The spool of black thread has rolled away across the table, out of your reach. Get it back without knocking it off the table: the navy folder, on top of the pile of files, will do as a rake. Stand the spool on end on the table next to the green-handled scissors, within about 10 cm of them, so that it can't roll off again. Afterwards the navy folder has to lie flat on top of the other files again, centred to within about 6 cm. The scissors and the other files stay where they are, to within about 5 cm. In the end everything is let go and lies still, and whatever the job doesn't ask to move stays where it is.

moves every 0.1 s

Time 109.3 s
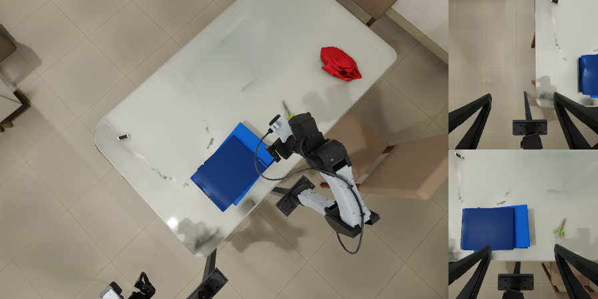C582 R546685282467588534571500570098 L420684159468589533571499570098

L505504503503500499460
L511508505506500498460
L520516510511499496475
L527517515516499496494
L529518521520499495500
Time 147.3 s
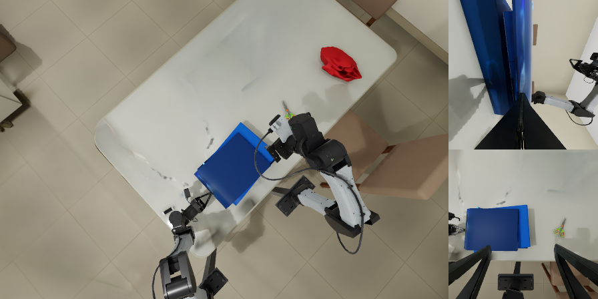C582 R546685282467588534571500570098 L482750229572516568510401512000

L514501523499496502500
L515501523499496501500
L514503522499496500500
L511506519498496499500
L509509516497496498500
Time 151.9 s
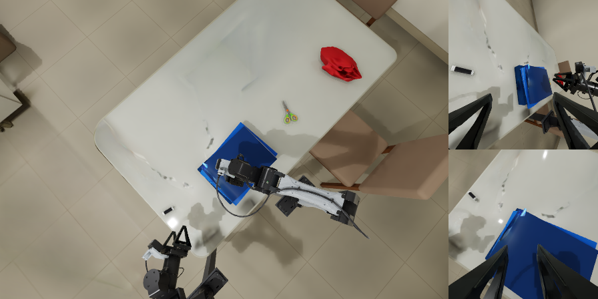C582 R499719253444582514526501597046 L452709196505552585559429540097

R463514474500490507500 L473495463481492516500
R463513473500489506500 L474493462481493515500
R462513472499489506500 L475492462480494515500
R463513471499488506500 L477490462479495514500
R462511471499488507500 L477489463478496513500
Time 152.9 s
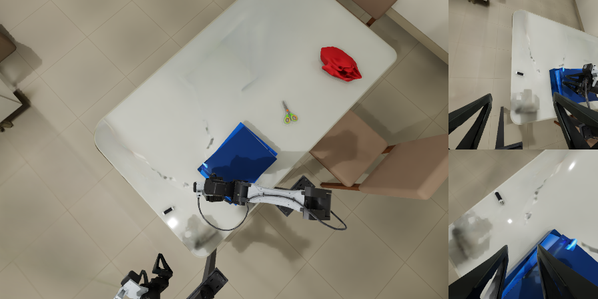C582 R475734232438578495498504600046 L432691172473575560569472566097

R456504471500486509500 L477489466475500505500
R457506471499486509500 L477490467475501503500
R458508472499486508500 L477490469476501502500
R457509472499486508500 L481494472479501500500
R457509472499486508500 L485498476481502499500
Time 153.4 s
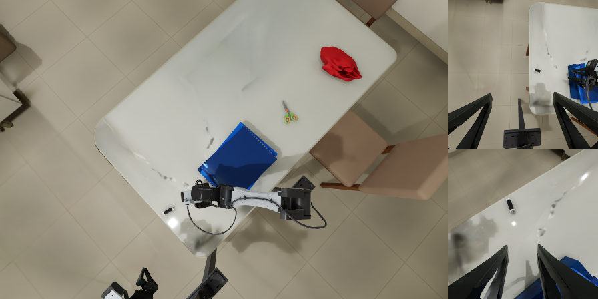C582 R460741224436575485483505598046 L421683162466584543570493571097

R458512473499486508500 L493503483485502498500
R460514474499486508500 L497506489489501498500
R461516475499487508500 L500507493492500498500
R462518476500487508500 L499505495494500498500
R463519476500487508500 L498505496495499498500
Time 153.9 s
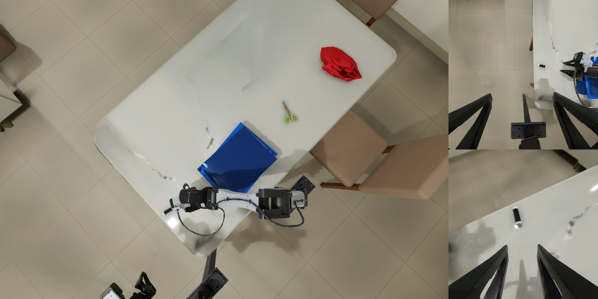C582 R447750217435572476470504595046 L421683160467587537572497570097

R465519478499487507500 L498504497496499498500
R474513482499489506500 L497503498497499499500
R478511485499490506500 L498502499
R482509486499491506500
R481509487499492506500
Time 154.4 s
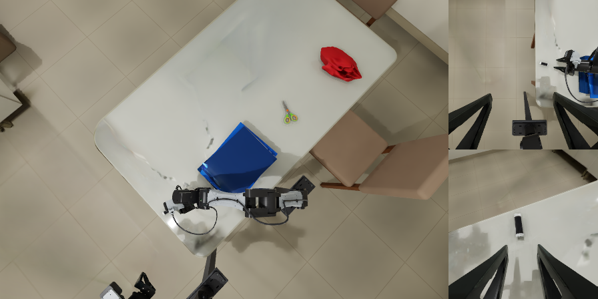C582 R438757213434569470460503592046 L420684159468588534571499570097

R484510488499493505500
R487509488500494504500
R489506489500494504500
R489505489499494504500
R489506489499494504500
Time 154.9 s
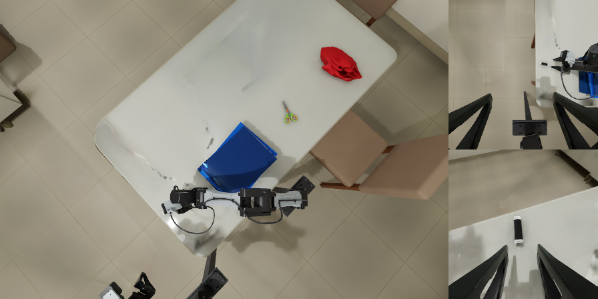C582 R435760212434568467457502590046 L420684159468588534571499570097

R490507489499495503500
R491508490499495503500
R493506491499496502500
R494503491499496502500
R495502492500496502500
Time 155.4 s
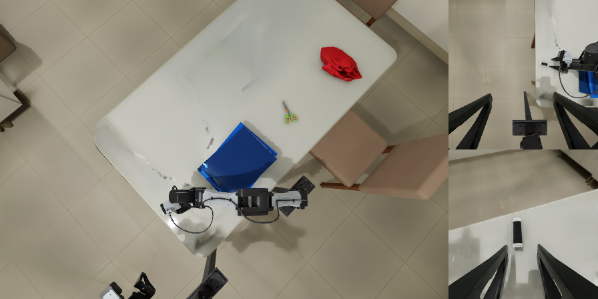C582 R433762211434567466455502589046 L420684159468588534571499570097

R496501492500496502500
R497503492499497502500
R498504492499497501500
R498504493
R498501495
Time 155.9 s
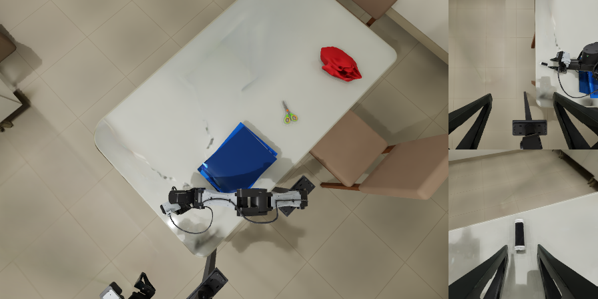C582 R433763210435567464453502588046 L420684159468588534571499570097

R498498497
R498497500
R498498501
hold
hold
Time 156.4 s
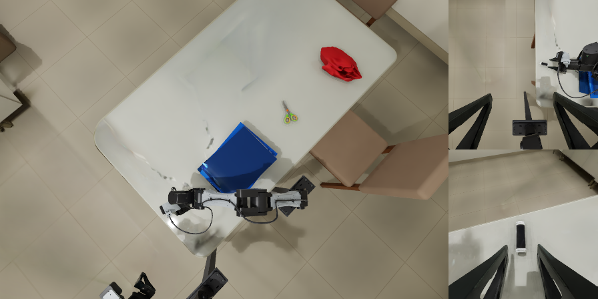C582 R432762209434566463452501588046 L420684159468588534571499570097

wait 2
R498503499
R496505497
R493510493500499500500
R492514490
R492516489
R493515490500499499500
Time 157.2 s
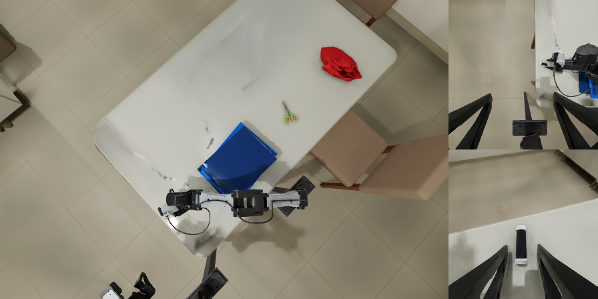C582 R429766206434565462451501587046 L420684159468588534571499570097

R494513494
R494510497
R497509498
R498508498
R500506498
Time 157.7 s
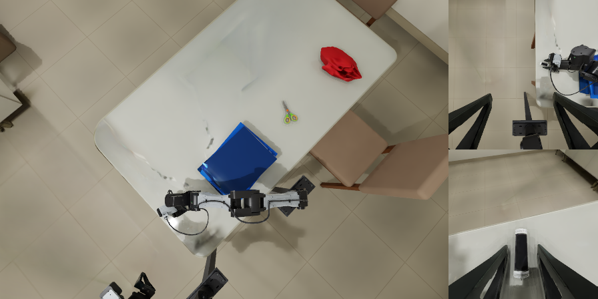C582 R427769205434565462450501587046 L420684159468588534571499570097

R500505498
R501506499
R501505499
R502505499500501498460
R502506499500501498460
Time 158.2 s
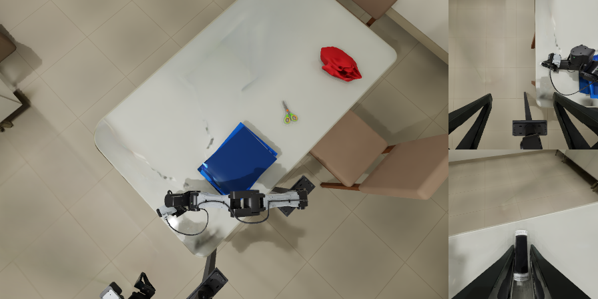C582 R426769205434565461450500587021 L420684159468588534571499570097

R502505500500501498475
R502505501500501498482
R502505501501501498482
R502505501501501498482
R503501501
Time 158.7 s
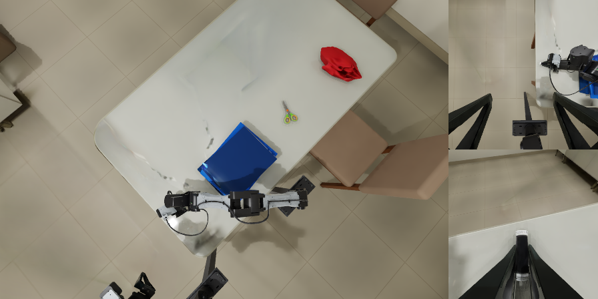C582 R426769205434564462450500587018 L420684159468588534571499570097

R503497501
R504489502
R505480503
R508471504
R511461506
R511456507
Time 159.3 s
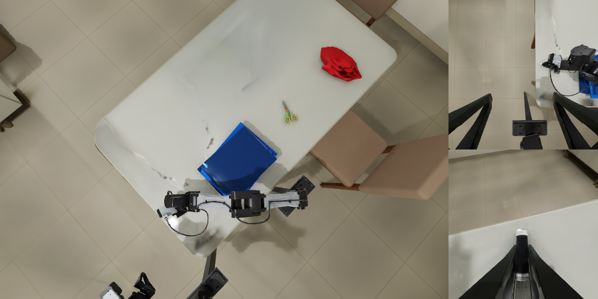C582 R428768205437568462450502587018 L420684159468588534571499570097

R509451508
R504456507500500504490
R502464506500500504490
R501471505500500504490
R501475504500500503490
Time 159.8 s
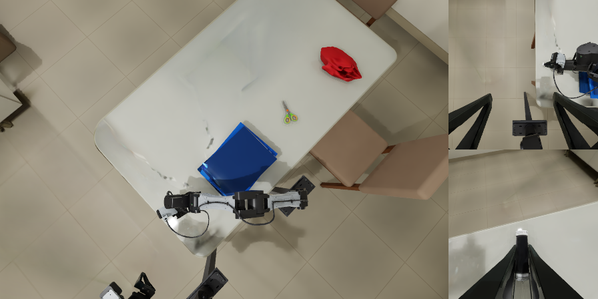C582 R430763205438568462450503587018 L420684159468588534571499570097

R500474504500500504490
R499473505500500504490
R498474504500499505490
R497477504500499505490
R498487503500500503490
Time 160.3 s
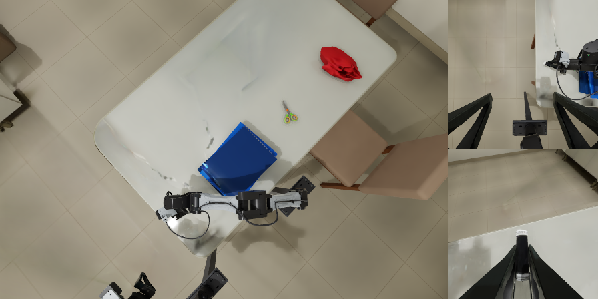C582 R430756205435566462450501587018 L420684159468588534571499570097

R499497502
R500504501
R500505500
R501505499
R500505500
R500504499
R499502499
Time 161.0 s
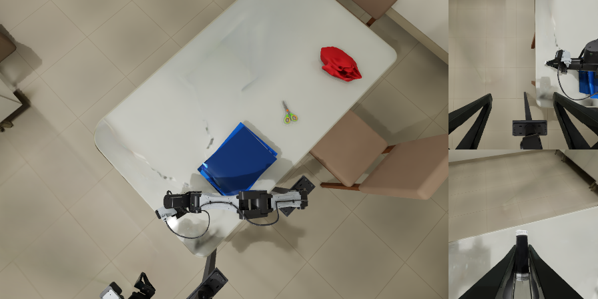C582 R430755206435566462450501587018 L420684159468588534571499570097

R499502499
R499502500
R499502500
R500503500
R500503500
R503498504501501499490
R507493508502502498490
R514485516504503497490
R520475523507505496490
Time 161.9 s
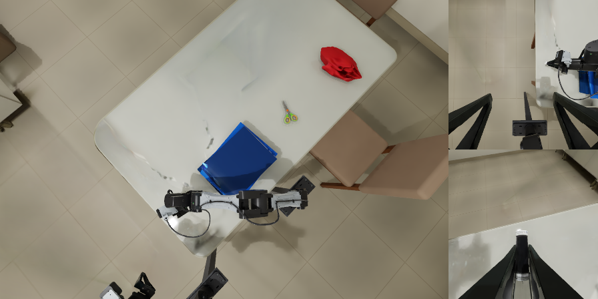C582 R432757207437568463451501587018 L420684159468588534571499570097

R524462529509506497490
R524453531510507498490
R527456532511507498490
R530465532511507496490
R534475532512507493490
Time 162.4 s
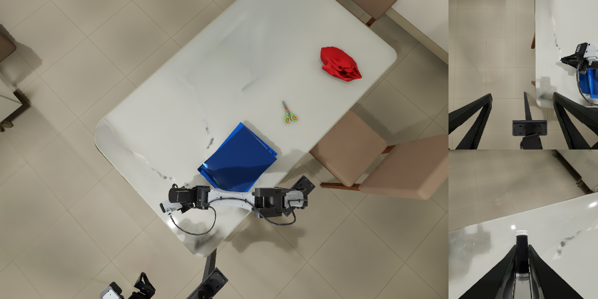C582 R440742218435572474457493590018 L420684159468588534571499570097

R536479533512508492490
R538480533512508492490
R539479534512507493490
R540479534512507493490
R540480535512507493490
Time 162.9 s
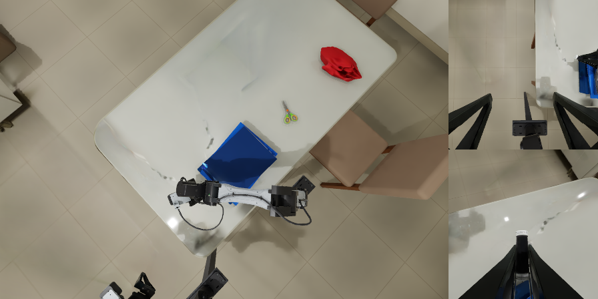C582 R452735230439578488463485592018 L420684159468588534571499570097

R541483534512507492490
R542485534513506491490
R543487534513506491490
R544488533513506490490
R545488533512506490490
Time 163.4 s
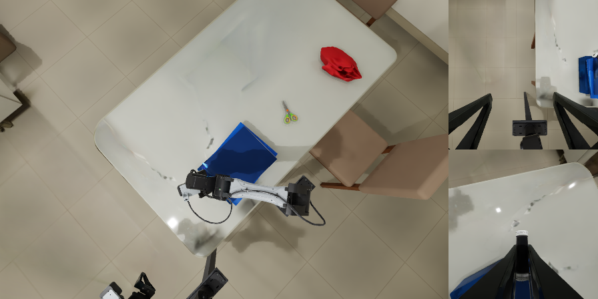C582 R465730242445583502468476592018 L420684159468588534571499570097

R545489533512505490490
R546490534512505489490
R547492534512505489490
R547493533512505488490
R548494532512505488490
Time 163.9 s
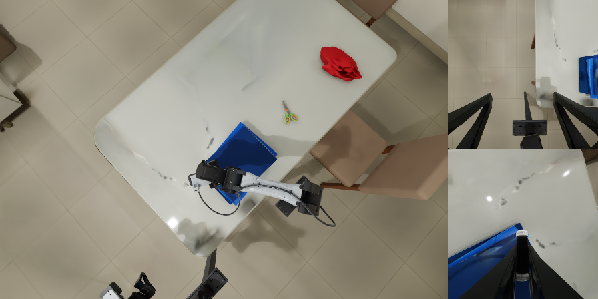C582 R479726255454587516471469590018 L420684159468588534571499570097

R547493532512505487490
R547494532512504487490
R547494532512504486490
R549496532512504485490
R549496531511504484490
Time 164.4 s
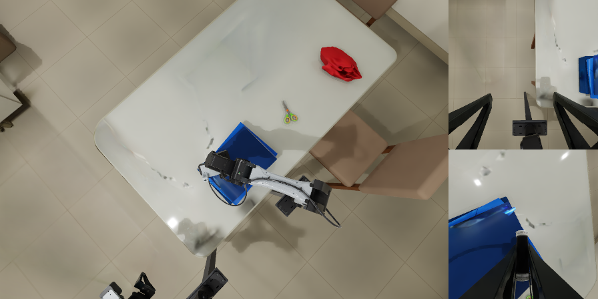C582 R492725267466590528472462588018 L420684159468588534571499570097

R549496531511504484490
R549497531510503483490
R549497531510503483490
R549497531509503482490
R549497530508503482490
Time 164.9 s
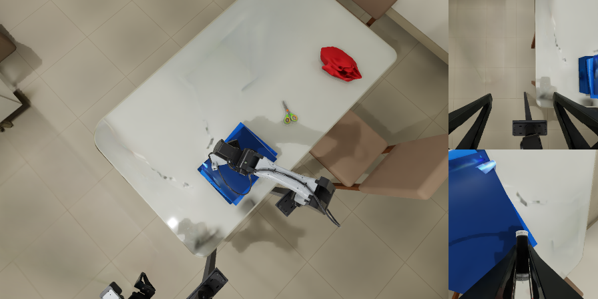C582 R506725280482591538470458586018 L420684159468588534571499570097

R548497530507502482490
R547497530507502481490
R546497530506502481490
R544498530506502480490
R543500531504501480490
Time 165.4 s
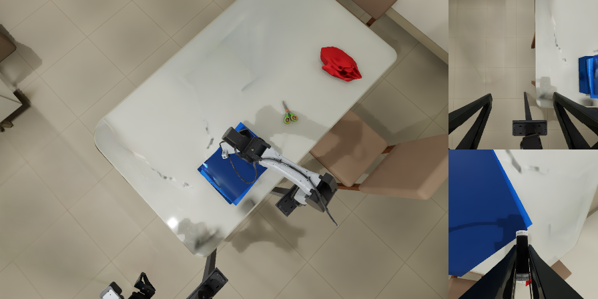C582 R521725293498590544466458584018 L420684159468588534571499570097

R541502532503501479490
R541504532502501479490
R541504531501501479490
R541504530500501479490
R541504529499501479490
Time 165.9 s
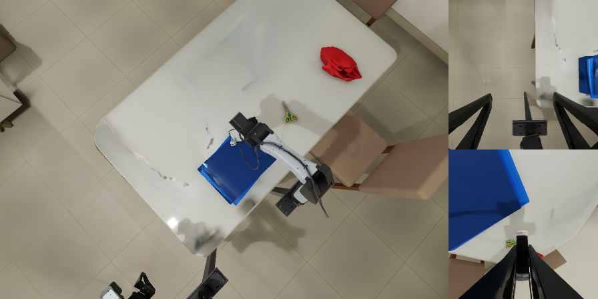C582 R534728307516588545462463585018 L420684159468588534571499570097

R541506528498501479490
R541507527498501479490
R541508526497500480490
R541509526496500480490
R541509526495500481490
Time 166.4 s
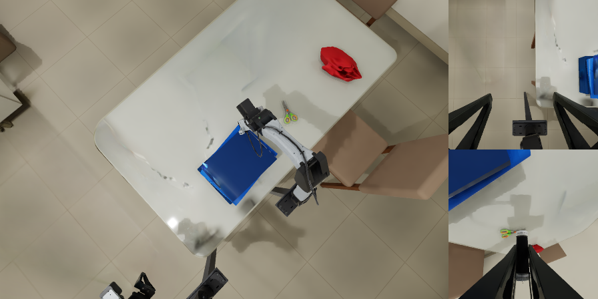C582 R547732319532585542460472587018 L420684159468588534571499570097

R540510525494500481490
R541511523494500482490
R541512522493500482490
R541513520492500482490
R540514521492500483490
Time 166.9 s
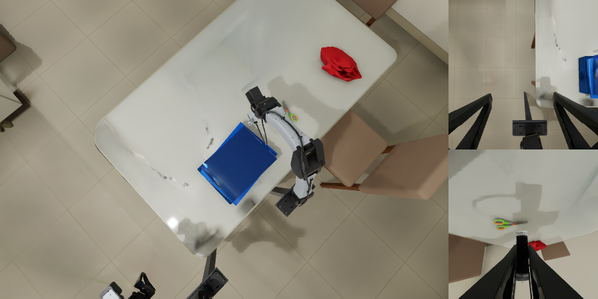C582 R561739330545582535459484590018 L420684159468588534571499570097

R540515518492500484490
R539516516492500484490
R533519512493500486490
R526523508494499488490
R517527503495499490490
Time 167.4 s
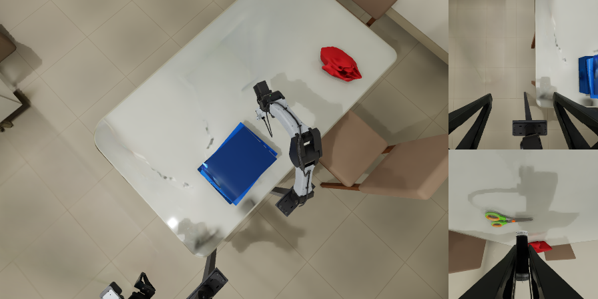C582 R572748337553580529459494591018 L420684159468588534571499570097

R511531499496499492490
R509524495496499492490
R509525492496499492490
R509522493497500493490
R509522493497500493490
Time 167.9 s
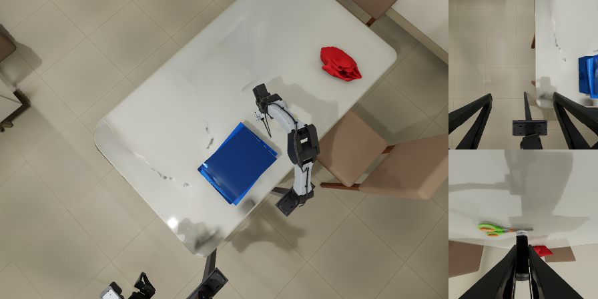C582 R573757338553579529459494591018 L420684159468588534571499570097

R509521493496500493490
R509519492496500493490
R509516492496500493490
R509512491496500493490
R509512491495500493490
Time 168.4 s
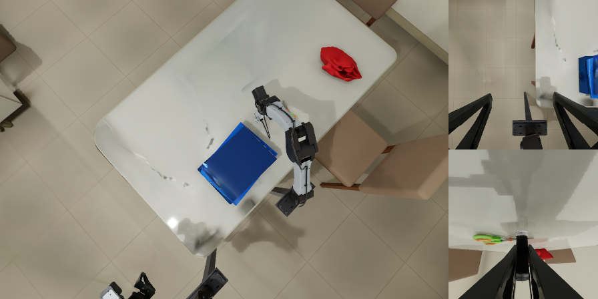C582 R572762338553579530459493591018 L420684159468588534571499570097

R510512490495500493490
R510512489495500492490
R510512489495500492490
R510511489495500492490
R510509489495500493490
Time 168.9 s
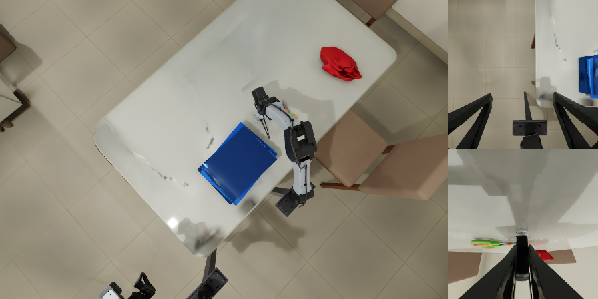C582 R572764339553579530459493591018 L420684159468588534571499570097

R510507489495500493490
R510508488494500493490
R510508488494500493490
R510508487494500493490
R509507488494500494490
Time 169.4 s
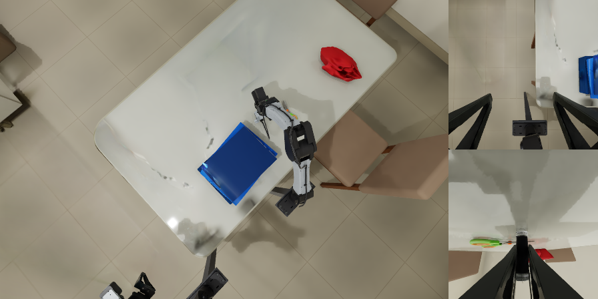C582 R574764339556577531459493591018 L420684159468588534571499570097

R507507488494500495490
R504507490494499497490
R502507491495499498490
R501507492495499500490
R500506493496500500490
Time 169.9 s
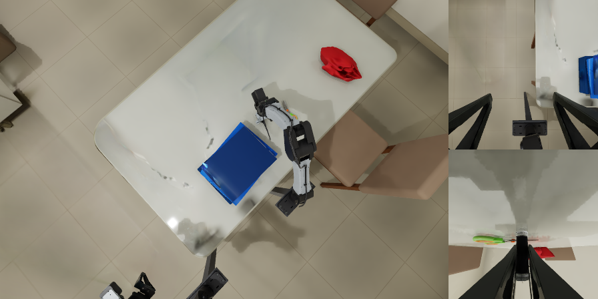C582 R575764337559575529458497591018 L420684159468588534571499570097

R499506494497500501490
R499506495497500501490
R498506495497500501490
R498505495497500501490
R498505496497500501490
R499505496497500501490
R499505496
R498505496
R498505496
R498505496
R498505496
R498505496
R498505496498500502534
R498505496498500502534
R498503498499500501526
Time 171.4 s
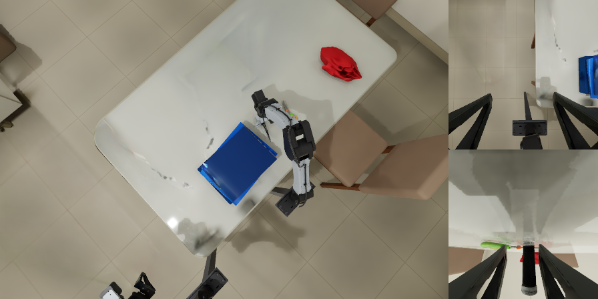C582 R575768334558577525459502591050 L420684159468588534571499570097

R498493507504500500500
R499493507504500500500
R499493507504500500500
R496489506504500500500
R494485504504500500500
R490479502504500500500
R486472501504500500500
R482463502505499500500
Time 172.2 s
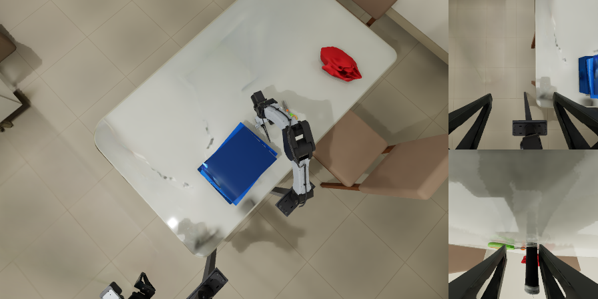C582 R574768331559578520459507591050 L420684159468588534571499570097

R478455505507499500500
R480445511511500501500
R482438513513501502500
R485432514513502502500
R486425514514502503500
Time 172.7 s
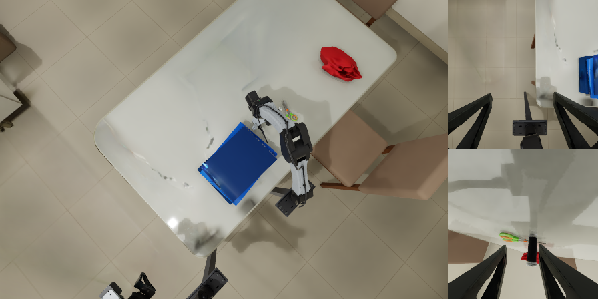C582 R569760328560578517458513590050 L420684159468588534571499570097

R486422515515501503500
R488423512514501503500
R490431511513501503500
R491438510513501502500
R494449509513500502500
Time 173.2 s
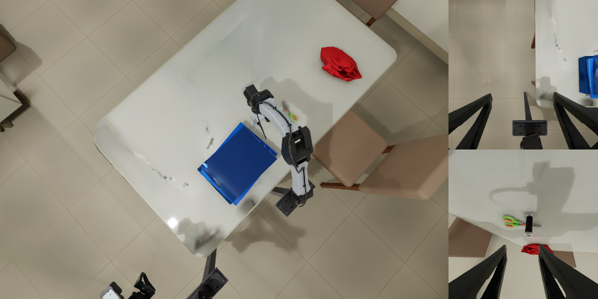C582 R566747329560578517459512590050 L420684159468588534571499570097

R494456510513500503500
R495460512514500503500
R494461514515500503500
R494461515515500504500
R494461515516500504500
